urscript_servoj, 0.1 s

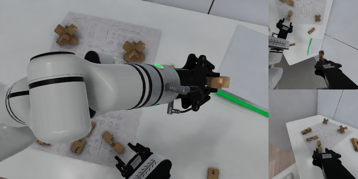R joints 22 99 -161 -98 -1 26 39, 252 29 54, 36 63 -69, 87 -49 0, 39. L joints -75 -113 -94 -107 -43 103 19, 375 -96 370, 41 -57 -71, 90 12 42, 19. Camera 157 -17 949, 28 7 -96, 26 -97 0
servoj([0.3865, 1.7365, -2.8074, -1.7044, -0.0240, 0.4473, 0.6730]) # right
rq_move(94) # right
servoj([-1.3051, -1.9658, -1.6374, -1.8602, -0.7487, 1.8008, 0.3316]) # left
rq_move(177) # left

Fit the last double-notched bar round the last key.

servoj([0.3845, 1.7559, -2.8059, -1.6664, -0.0276, 0.4264, 0.6700]) # right
rq_move(89) # right
rq_move(255) # left
